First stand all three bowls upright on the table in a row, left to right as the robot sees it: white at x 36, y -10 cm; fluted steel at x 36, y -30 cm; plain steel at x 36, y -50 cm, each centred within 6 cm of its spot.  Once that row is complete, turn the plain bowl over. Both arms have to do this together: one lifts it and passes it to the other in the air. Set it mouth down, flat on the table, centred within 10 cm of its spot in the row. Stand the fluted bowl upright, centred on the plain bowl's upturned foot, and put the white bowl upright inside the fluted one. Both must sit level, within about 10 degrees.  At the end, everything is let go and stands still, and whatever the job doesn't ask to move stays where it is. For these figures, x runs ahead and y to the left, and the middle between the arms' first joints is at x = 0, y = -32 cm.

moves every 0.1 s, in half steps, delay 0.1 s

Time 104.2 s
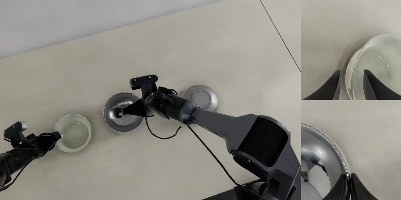C571 R493706312475594523595519526005 L421707289531577555583449525016

R551446504 L517510493498506493495
R550444508 L517510493498506493500
R551440510 L519506493498506493500
R558440510 L519500493498506493500
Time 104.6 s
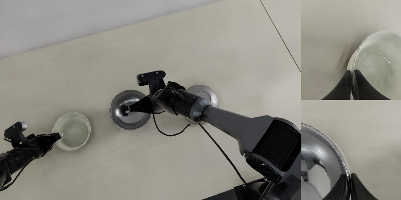C571 R500699313476595522595518526005 L422707289531577555583449525004

R564438510 L521498494498506493498
R580436513 L534472498499506496498
R594434515 L547446503501508496498
R596452514 L560430509501506496498
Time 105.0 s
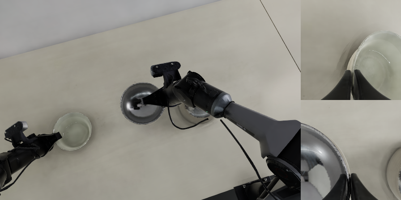C571 R510690316476595521595519525005 L423705289531578554583450525004

R592470513 L563426512502506494498
R583484510 L563430514500504494498
R582490512 L564436516499504496498
R582492512 L568442516499504496498
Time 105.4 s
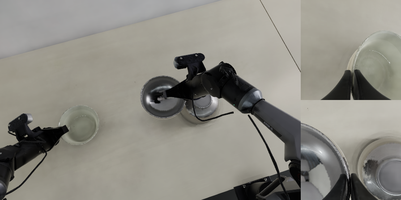C571 R525685318476595521595519525005 L431693292531578555583450525004

R584494512 L572446517
R556496508 L549466510
R556496508 L553470511
R565496508 L562472516
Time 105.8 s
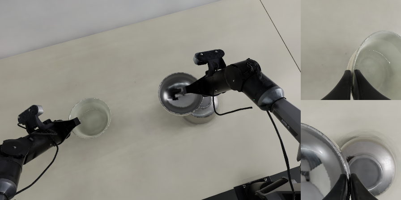C571 R538685321475595521595519525005 L441686295532577555582449525004

R577496510 L574466519
R554494507 L555474513500502500498
R541498503 L546478513
R531502502 L541482511
